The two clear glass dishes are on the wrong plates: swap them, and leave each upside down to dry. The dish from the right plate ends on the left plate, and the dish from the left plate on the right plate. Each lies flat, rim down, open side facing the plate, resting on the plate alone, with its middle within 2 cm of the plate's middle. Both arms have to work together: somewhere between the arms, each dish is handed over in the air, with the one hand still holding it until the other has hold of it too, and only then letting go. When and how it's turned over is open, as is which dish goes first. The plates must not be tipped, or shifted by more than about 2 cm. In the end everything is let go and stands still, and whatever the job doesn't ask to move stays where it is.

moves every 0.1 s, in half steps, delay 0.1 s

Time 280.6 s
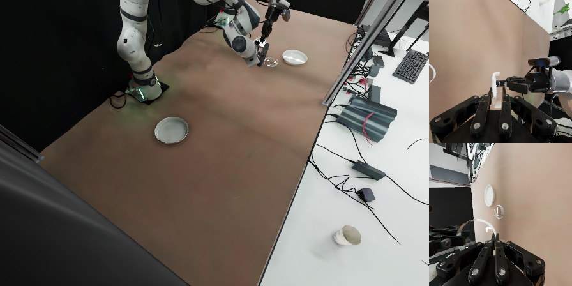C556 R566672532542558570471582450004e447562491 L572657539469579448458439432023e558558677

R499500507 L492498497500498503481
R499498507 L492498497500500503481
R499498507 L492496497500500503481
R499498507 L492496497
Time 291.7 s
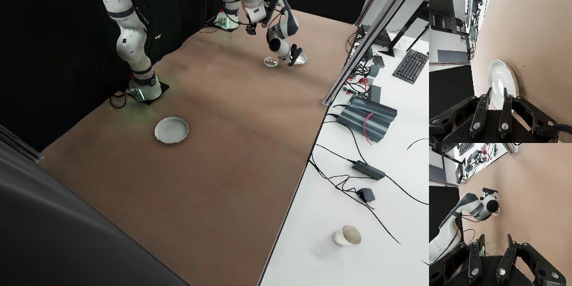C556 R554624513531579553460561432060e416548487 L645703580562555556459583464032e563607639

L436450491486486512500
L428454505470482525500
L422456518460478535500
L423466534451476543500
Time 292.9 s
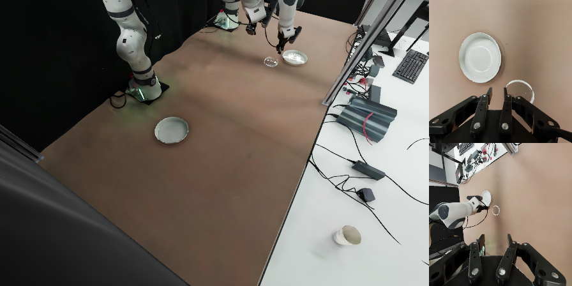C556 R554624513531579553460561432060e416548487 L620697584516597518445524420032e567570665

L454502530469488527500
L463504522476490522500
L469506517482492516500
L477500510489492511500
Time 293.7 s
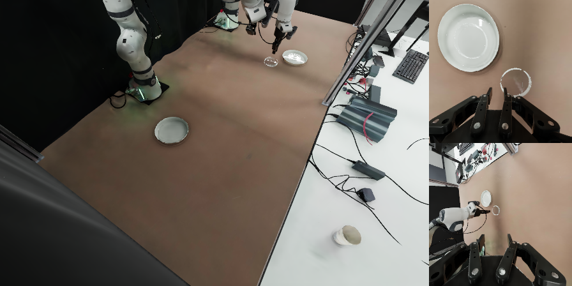C556 R554624513531579553460561432060e416548487 L612701589502600503447504415032e568564674

L497484498494496505500
L498486499495496504500
L499490502
L497496500
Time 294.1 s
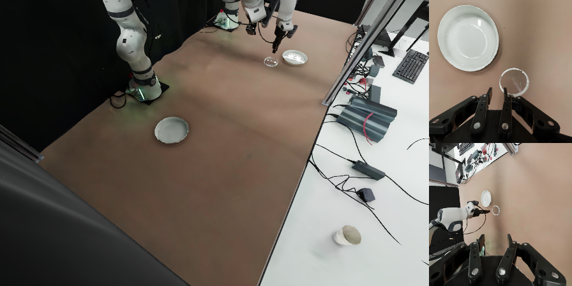C556 R554624513531579553460561432060e416548487 L612699589500600501448501414032e568564675

hold
L498502499
hold
hold
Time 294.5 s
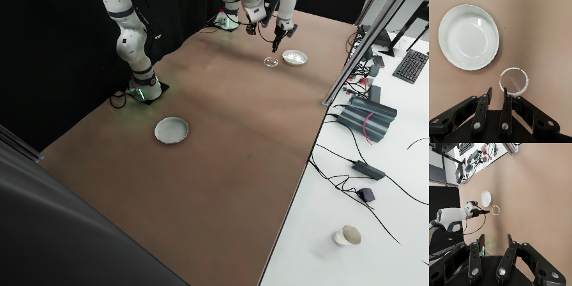C556 R554624513531579553460561432060e416548487 L611699589500600501449500414032e568563675

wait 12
L509514489
L516526479
L517542478
L518556476
L515560481
L514558485
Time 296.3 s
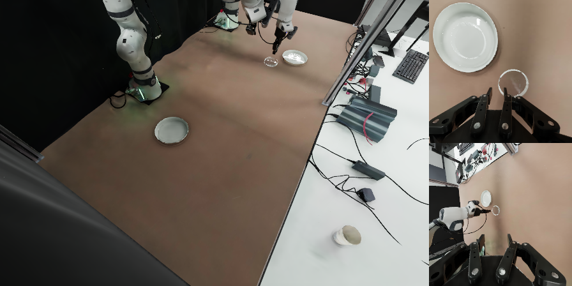C556 R554624513531579553460561432060e416548487 L612702588499600500449499414032e569565673

L513548487
L513540490
L512534491
L511532493504502495500
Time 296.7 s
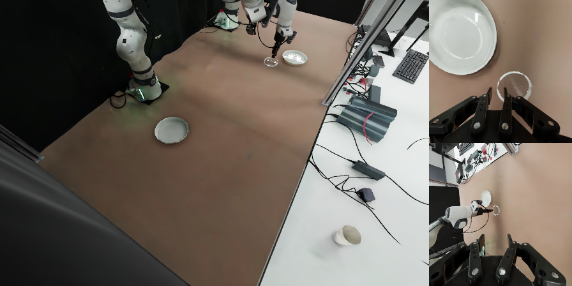C556 R554624513531579553460561432060e416548487 L612709587497600499450498413032e572569671

L511530493504502495500
L511530493504502495500
L512528494502502494500
L511526496502504494500
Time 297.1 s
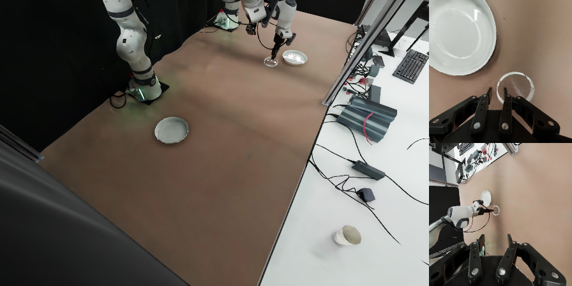C556 R554624513531579553460561432060e416548487 L612712587497600499450498413032e573570669

L510522497502504494500
L510520497505504494500
L510516497505504494468
L510514497505504494468
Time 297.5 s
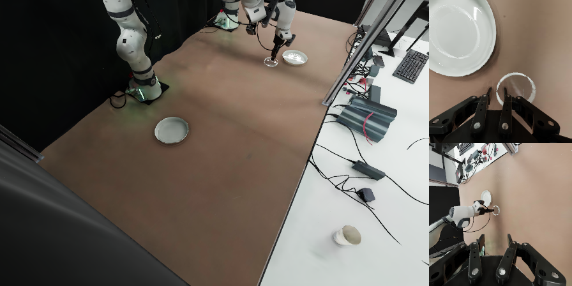C556 R554624513531579553460561432060e416548487 L612713587497600499450498413032e574571669

L510512497505502494470
L511512496503502492487
L511512499505502494500
L508514499504502495500
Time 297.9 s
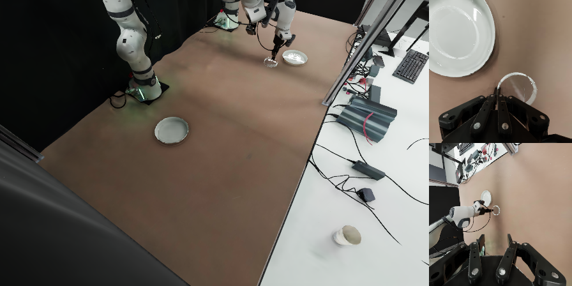C556 R554624513531579553460561432060e416548487 L612713587498600499449498414004e574571668

L507514501
L504514501
L503514502
L502514504
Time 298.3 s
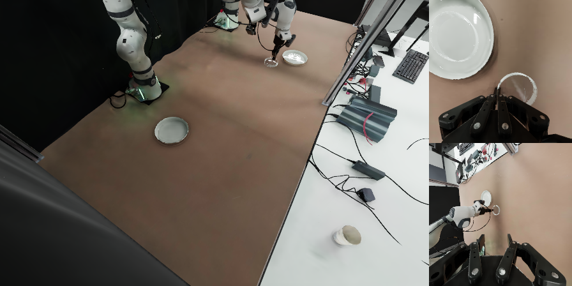C556 R554624513531579553460561432060e416548487 L613713586499600500448500415004e573571668

L502514504
L499498507
L500482510
L500458510
L500434510
L491396505499496502497
L480366502496496505497
L453348486478496516497
L428344472461498528497
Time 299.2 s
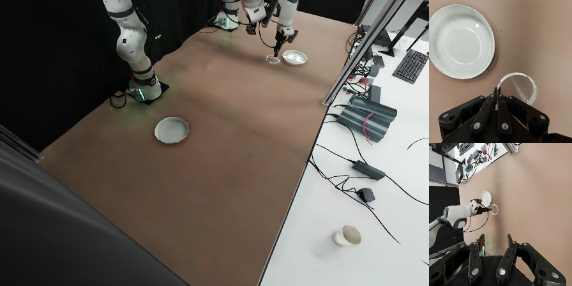C556 R554624513531579553460561432060e416548487 L614703584500600498448498414004e571567671

L407362463449500536497
L400380460443502537497
R504512508 L395404449440500535497
R511524516 L394422438441500533497
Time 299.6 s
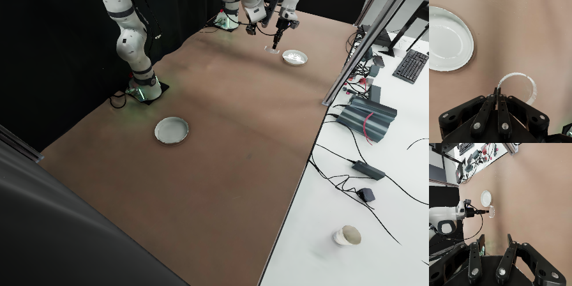C556 R554624513531579553460561432060e417548487 L602684573481594472452466419004e567560680

R519548530 L396440429443500531497
R530568543 L399450421444500530497
R538584552 L412462421448498528497
R544592557 L425476421451498528497
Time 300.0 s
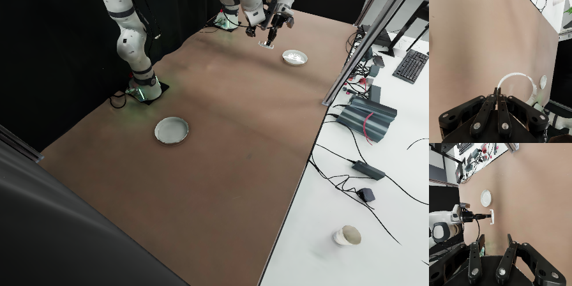C556 R556629517532579553460562432060e419549488 L586674561466577446461436434004e567559683

R543586552 L439488422462498523497
R543576546 L449490419468498518497
R537556537 L462488425477498513497
R535540530 L472486432484498508497
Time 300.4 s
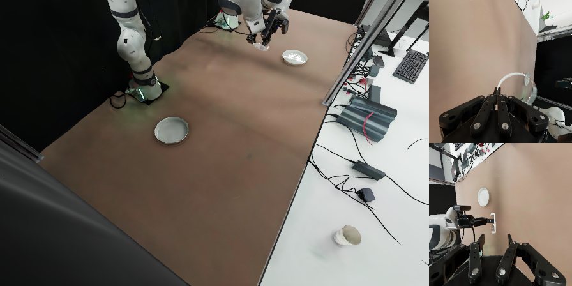C556 R559642524531579552459561432060e426551490 L576674551458563434468422446004e573563681

R530520521 L481484452489496504497
R525508514 L489482469492496504497
R521500509 L490480480493496502497
R519498508 L493480487493496502497
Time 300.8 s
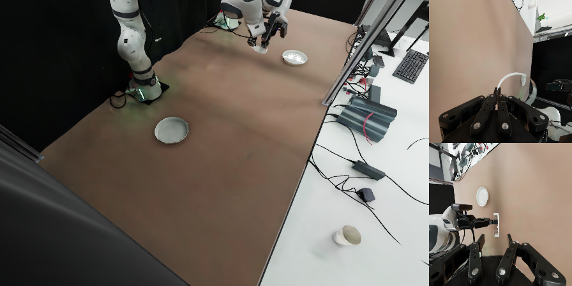C556 R561646526531580552459561432060e429552490 L574675546457560432469420448004e576566679

R519500508 L494480488493496502497
R518500509 L493482489493498502497
R517502508 L493484492
R514504505 L498490496
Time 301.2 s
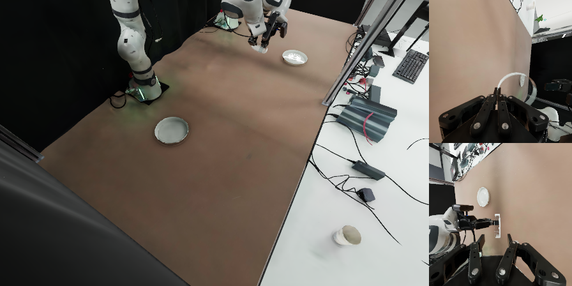C556 R562645527531579552460561432060e430553490 L573673544457559431470419450004e576566679

R509504502 L501494498
R503502500
hold
R497498498
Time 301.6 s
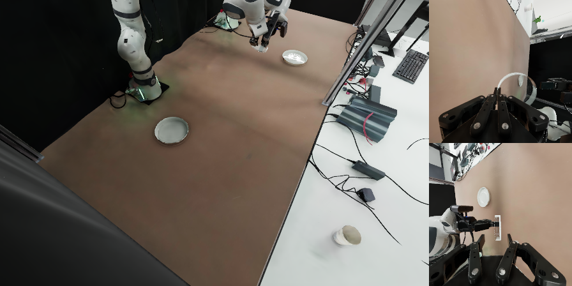C556 R564646528531579553460561432060e432553491 L574672544458557430471418451004e577566679

R497496498
R497496498
R497498498
R496498499
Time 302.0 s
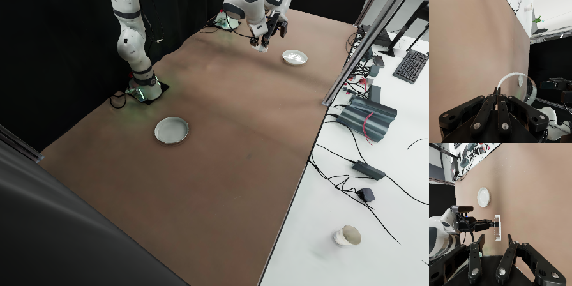C556 R564646528531579553460561432060e432553491 L574672544457557430471418451004e577566679

R496498499
R496498499
R496498499
R496498499
R496498499
R496498499
R496498499
R496498499
R494498501
R494500501
R494500501
R494502501
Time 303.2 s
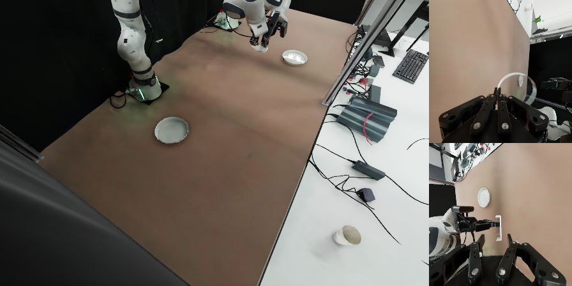C556 R564646527531579553460561432060e432553491 L573672544457557430471418451004e577566679

R496502499
hold
hold
hold
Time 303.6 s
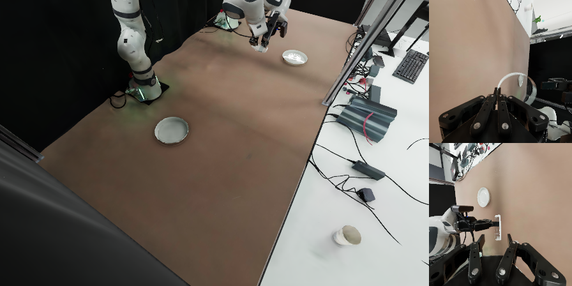C556 R563646527531579553460561432060e431553491 L573672544457557430471418451004e577566679

hold
R507518511
R513536523
R523556536
R537576544
R541578542
R545572537
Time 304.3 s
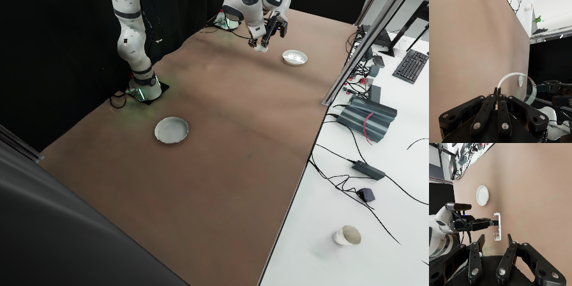C556 R563651532530579553459561432060e433554491 L573672544457557430471418451004e577566679

R540548526
R538526517
R534512511
R529506508
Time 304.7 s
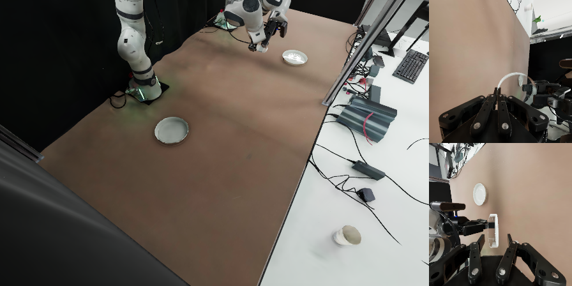C556 R565658535529580553458560432060e438557492 L573672544457557430471418451004e577566679

R527506508499500494460
R524508508500500497460
R516510505498500499460
R512510501500500500460
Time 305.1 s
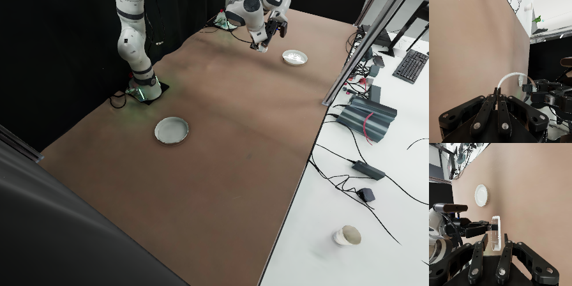C556 R567658536531579553460561432036e440557493 L573672544457557430471418451004e577566679

R505504496500502500472
R501500498500500500479
R500500497500500500480 L496498499
R500498497500500500480 L496498499
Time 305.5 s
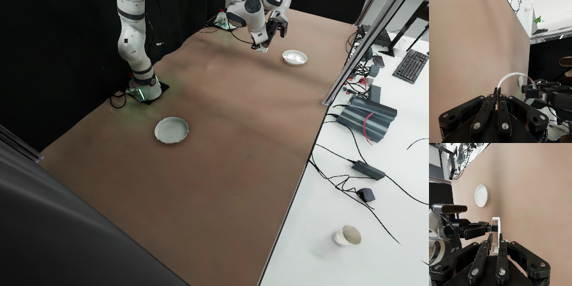C556 R568659536531579553460561432020e441558493 L574673544458557430471418450004e577566679

L496498499
L496498499
L496498499
L496498499
L496498499
L496498499
L496498499500500500527
L496498499500500500527
L496498499500500500527
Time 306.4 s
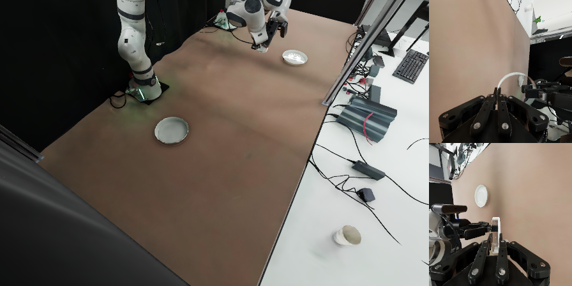C556 R568659536531579553460561432020e441558493 L573672544457557430471418451011e577566679

R496500502 L506502502501498498513
R495500506 L516506505
R494500508 L518506506
R494500508 L518506506
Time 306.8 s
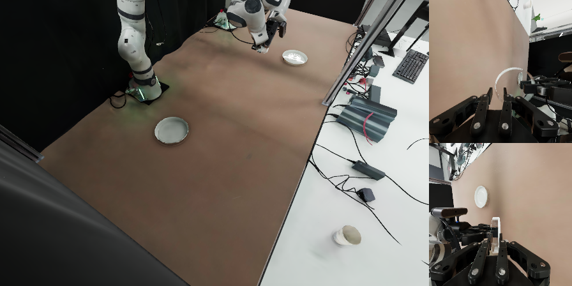C556 R569659535532579552460561432020e441558493 L571672543456557430471418451031e577566679

R495500506 L515504504
R496500505 L510502503
R496500502 L503500502
hold
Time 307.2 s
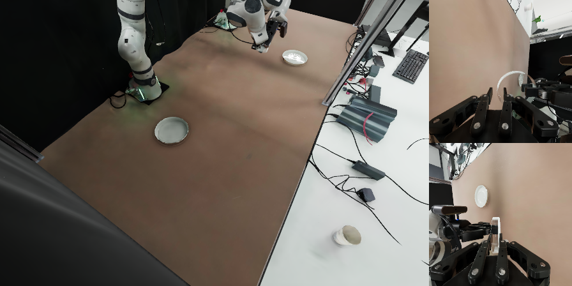C556 R569659536531579553460561432020e441558493 L573672544457557430471418451031e577566679

L506488512500500500510
L512476524500500500510
R487502485 L522450543507500498509
R478504470 L525428562512502494500
